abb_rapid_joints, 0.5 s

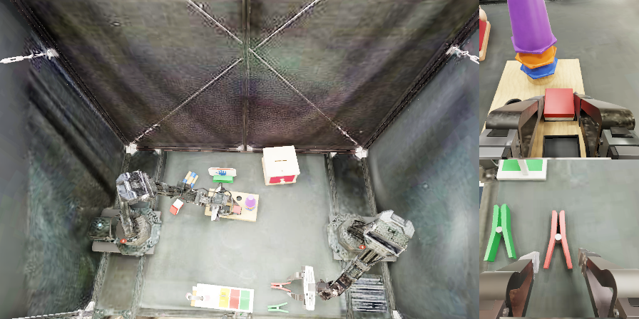R joints 56 7 52 -79 34 -51, -202 -192 34, 3 65 -76, 100 -5 -1, 45. L joints 29 19 47 48 -43 -20, 107 33 42, -11 -87 -49, -99 13 -2, 34. Camera -231 -4 1239, 44 2 -90, 3 -100 -1
T_ROB_R: MoveAbsJ [56.4,6.6,52.0,-79.3,34.5,-51.0], vmax, fine, tool0;
T_ROB_R: g_MoveTo 45.5;
T_ROB_L: MoveAbsJ [28.7,19.1,46.5,48.2,-42.7,-19.9], vmax, fine, tool0;
T_ROB_L: g_MoveTo 33.7;

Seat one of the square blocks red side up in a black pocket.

T_ROB_R: g_MoveTo 46.0;
T_ROB_L: MoveAbsJ [28.7,20.2,46.5,47.4,-43.2,-19.1], vmax, fine, tool0;
T_ROB_L: g_MoveTo 0.0;
